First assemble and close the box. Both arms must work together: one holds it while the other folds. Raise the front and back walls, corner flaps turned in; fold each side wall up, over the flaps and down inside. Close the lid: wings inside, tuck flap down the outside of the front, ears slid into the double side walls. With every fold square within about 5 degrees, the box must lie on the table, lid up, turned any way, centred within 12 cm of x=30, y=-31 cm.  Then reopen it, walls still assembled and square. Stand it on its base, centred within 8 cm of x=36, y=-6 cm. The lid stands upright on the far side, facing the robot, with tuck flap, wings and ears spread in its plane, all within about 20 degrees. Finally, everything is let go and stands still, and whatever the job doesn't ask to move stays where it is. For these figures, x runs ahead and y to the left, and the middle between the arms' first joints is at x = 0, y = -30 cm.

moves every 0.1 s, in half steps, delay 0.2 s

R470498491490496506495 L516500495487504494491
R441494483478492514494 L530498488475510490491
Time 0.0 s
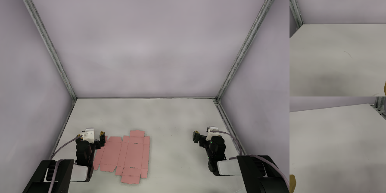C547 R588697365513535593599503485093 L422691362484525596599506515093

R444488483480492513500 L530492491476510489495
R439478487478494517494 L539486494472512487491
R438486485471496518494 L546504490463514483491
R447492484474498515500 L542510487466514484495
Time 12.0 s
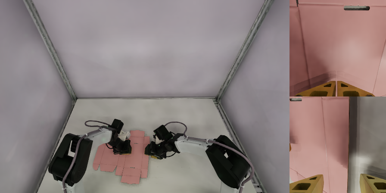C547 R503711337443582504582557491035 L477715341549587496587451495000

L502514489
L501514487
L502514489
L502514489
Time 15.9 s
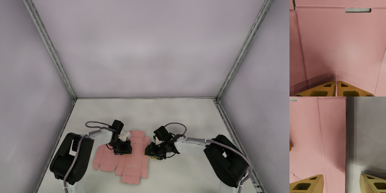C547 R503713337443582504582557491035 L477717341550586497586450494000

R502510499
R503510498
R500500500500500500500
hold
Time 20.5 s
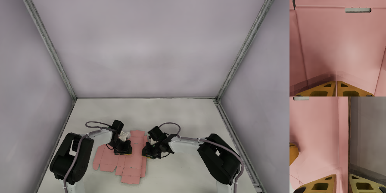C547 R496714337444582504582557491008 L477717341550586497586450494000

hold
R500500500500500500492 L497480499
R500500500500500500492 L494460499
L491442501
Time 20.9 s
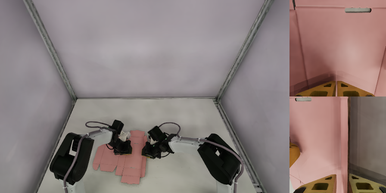C547 R496714338443582504582557491005 L477717341550586497586450494000

L489422502
L479398509
L469384511506500494500
L461388506506502494500
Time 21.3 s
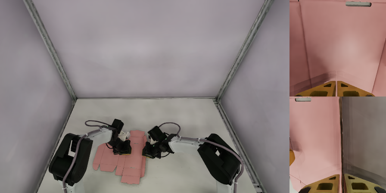C547 R496714338443582504582557491001 L476714341548588495588452495000

L455392500501502494500
L455392493501504494500
L457394492501504494500
L457388489501504494500
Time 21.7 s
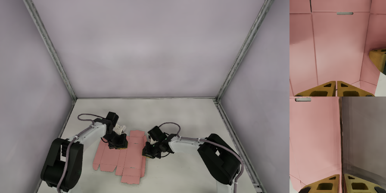C547 R496714338443582504582557491001 L471701344548588497588452495000

L456386488500506493500
L458390486500506493500
R502490499 L481426481516506485517
R505478497 L505462475530508476517
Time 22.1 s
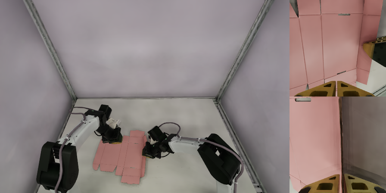C547 R496714338443582504582557491001 L464689346547588497588453495000

R510450494500502500500 L524486475542510469530
R515424490500504500500 L534490497553508464518
R519396485500506500500 L537484521549508469509
R519378485501508502500 L535476532539506475500
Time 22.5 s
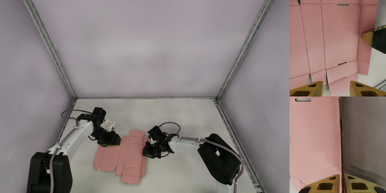C547 R497713337444583503582556491001 L462688339551586502586449491029

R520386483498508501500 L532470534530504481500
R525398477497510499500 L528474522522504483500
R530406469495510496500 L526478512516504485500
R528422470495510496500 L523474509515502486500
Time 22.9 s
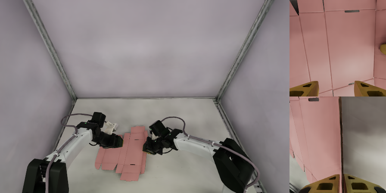C547 R497698337442581507581558490001 L465690341556582512583446483034

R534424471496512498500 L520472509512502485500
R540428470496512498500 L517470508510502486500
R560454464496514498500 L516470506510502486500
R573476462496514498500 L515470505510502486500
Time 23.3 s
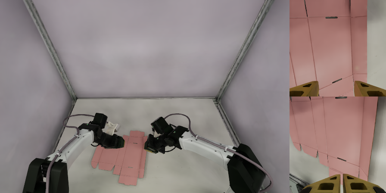C547 R499687335443582509581558487000 L466691341556582513582446481034

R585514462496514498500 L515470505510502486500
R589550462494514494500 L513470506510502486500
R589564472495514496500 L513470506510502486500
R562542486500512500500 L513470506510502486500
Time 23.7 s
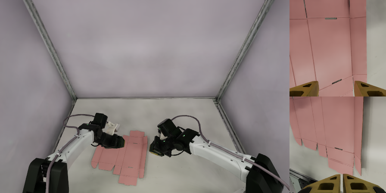C547 R507684329443582510580557483000 L467691342556581513582446481034

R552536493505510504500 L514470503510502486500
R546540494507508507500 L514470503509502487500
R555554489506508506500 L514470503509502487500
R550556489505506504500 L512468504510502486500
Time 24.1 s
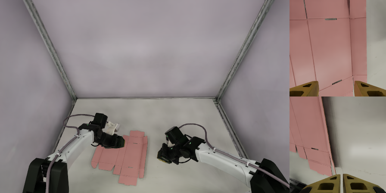C547 R517694325447584510581554477000 L467691342556581513582446481034

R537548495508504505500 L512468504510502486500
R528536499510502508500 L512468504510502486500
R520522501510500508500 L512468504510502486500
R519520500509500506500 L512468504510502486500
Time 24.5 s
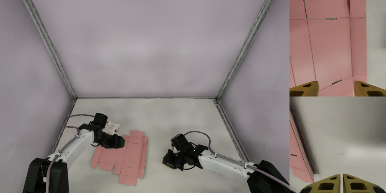C547 R524705322448585512580553473000 L467692342557581513582446481034

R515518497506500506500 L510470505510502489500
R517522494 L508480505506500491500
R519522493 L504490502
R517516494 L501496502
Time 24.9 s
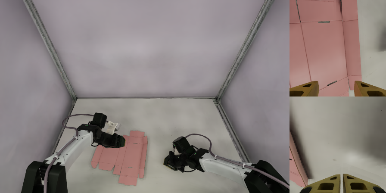C547 R525708323447583515579555474000 L468688342560579516580443479034

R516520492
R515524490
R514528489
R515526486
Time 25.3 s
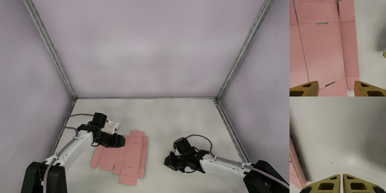C547 R526709323446582517579557475000 L469688342561578516579443478034

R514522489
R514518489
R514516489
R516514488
